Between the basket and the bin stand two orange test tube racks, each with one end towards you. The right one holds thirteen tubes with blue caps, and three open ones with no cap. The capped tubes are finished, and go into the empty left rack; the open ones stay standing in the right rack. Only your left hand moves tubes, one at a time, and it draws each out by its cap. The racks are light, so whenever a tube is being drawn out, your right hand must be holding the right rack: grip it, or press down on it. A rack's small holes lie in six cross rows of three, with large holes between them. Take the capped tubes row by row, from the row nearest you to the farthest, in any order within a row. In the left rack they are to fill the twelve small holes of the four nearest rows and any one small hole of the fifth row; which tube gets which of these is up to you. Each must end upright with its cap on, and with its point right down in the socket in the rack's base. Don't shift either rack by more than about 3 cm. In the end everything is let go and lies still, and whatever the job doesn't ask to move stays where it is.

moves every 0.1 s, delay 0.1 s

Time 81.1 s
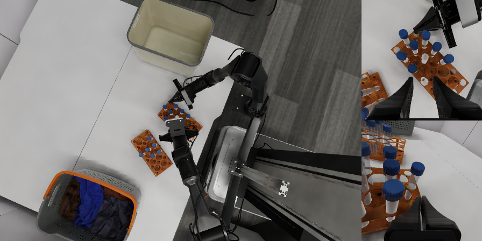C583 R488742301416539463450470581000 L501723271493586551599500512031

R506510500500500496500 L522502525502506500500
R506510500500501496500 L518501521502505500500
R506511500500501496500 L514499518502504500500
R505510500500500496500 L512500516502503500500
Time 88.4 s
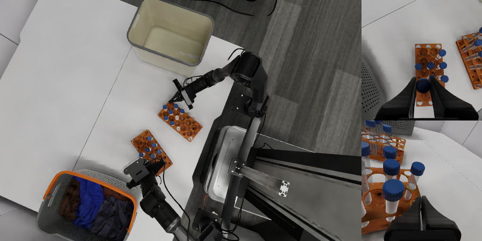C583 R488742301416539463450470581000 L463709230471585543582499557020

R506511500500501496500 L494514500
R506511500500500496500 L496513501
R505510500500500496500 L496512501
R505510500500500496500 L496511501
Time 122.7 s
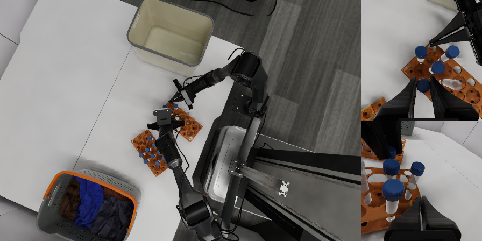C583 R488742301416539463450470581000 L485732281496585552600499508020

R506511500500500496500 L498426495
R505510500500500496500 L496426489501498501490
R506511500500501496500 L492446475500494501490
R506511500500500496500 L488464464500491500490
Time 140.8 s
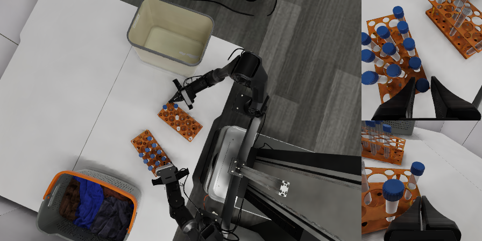C583 R488742301416539463450470581000 L487734225482580558596501529031

R505510500500501496500 L503501500
R506511500500501496500 L503501500
R506511500500500496500 L503501500
R505510500500500496500 L502489501
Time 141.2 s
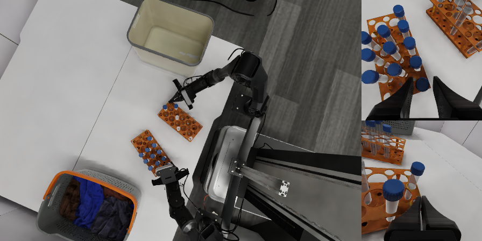C583 R488742301416539463450470581000 L487735225482580557596501529031

R505510500500500496500 L501478501
R505510500500501496500 L503463510500503500500
R505510500500500496500 L504454519501505501500
R505510500500500496500 L506464530501508501500
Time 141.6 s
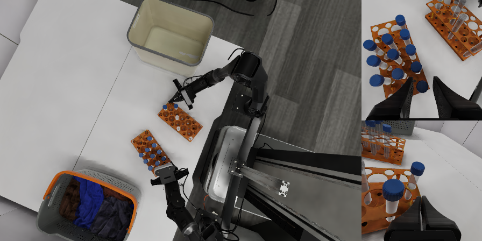C583 R488742301416539463450470581000 L487727227484580557596500527031

R506511499500500496500 L508477537502510501500
R506511500500500496500 L509487541502512500500
R505510500500500496500 L510493542501512500500
R505510500500501496500 L511494544502513500500
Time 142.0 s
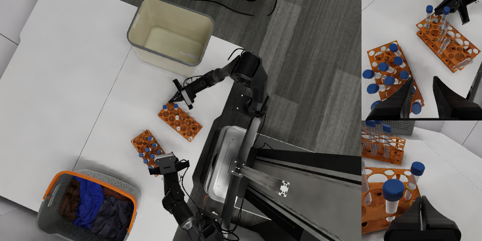C583 R488742301416539463450470581000 L488719239489579560598500517031

R506511500500500496500 L511494545502512500500
R506511500500500496500 L510495545502512500500
R505510499500500496500 L511495545503512500500
R505510500500500496500 L511495544503512500500
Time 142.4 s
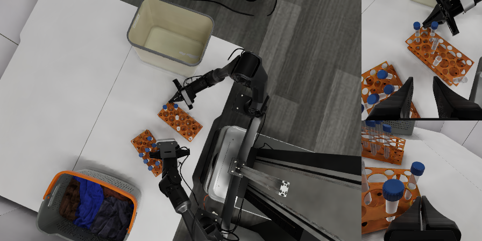C583 R488742301416539463450470581000 L490718254496578562600501505031

R506511500500500496500 L511496545503511500500
R506511499500500496500 L512496545503511499500
R505510500500500496500 L512496545503510499500
R505510500500500496500 L512497544503510499500
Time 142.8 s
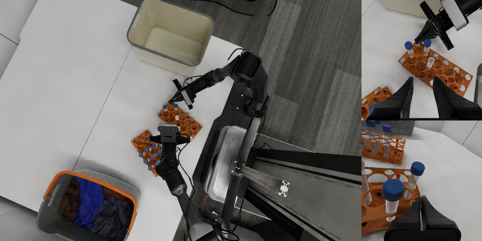C583 R488742301416539463450470581000 L492718269504577564600501494031

R506511500500501496500 L512498544503510500500
R506511500500500496500 L512498544502510500500
R505510500500500496500 L512501542502509499500
R505510499500500496500 L511504537502508499500
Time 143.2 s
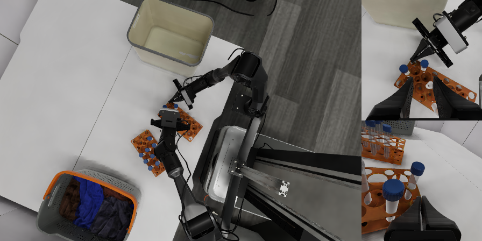C583 R488742301416539463450470581000 L494718284510575565599501484031

R506511500500501496500 L510506531501507500500
R506510500500500496500 L509505525501505500500
R505510500500500496500 L509502518501504500500
R505510500500500496500 L507504510
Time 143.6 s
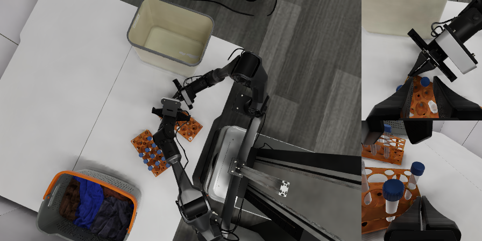C583 R488742301416539463450470581000 L495722295515574565597501477031

R505510500500500496500 L505506504
R506511500500500496500 L505507502
R505511500500500496500 L505507502
R505510500500500496500 L504507503
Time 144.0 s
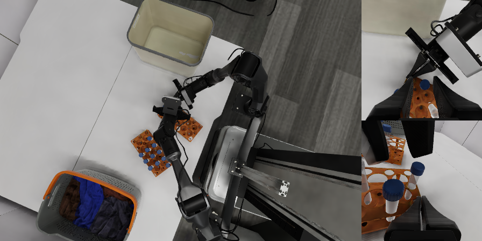C583 R488742301416539463450470581000 L496724295516575564597500476031

R506510500500500496500 L504507503
R506511500500500496500 L504507503
R505511500500500496500 L504504503
R505510500500500496500 L504501503
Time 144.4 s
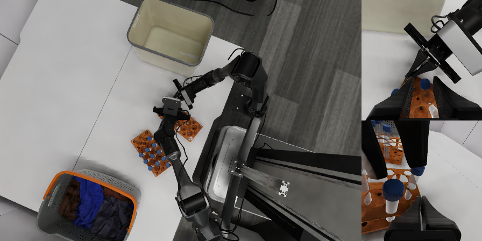C583 R488742301416539463450470581000 L496727295516575564597500476031

R506511500500501496500 L504499503
R506511500500501496500 L504498503
R505510500500500496500 L504498502
R505510500500500496500 L503498501
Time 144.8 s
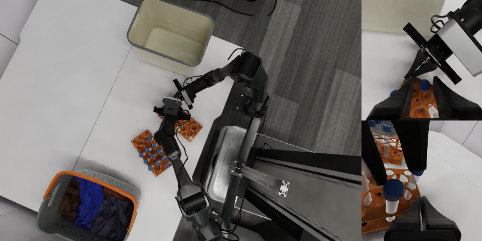C583 R488742301416539463450470581000 L496728296516574565597500476031

R505510500500500496500 L501498500
R505510500500500496500 L500497500
R506511500500500496500 L499497500
R506511500500500496500 L499497500
R505510500500500496500 L499497500
R505510500500501496500 L500497500
R506511500500500496500 L500498500
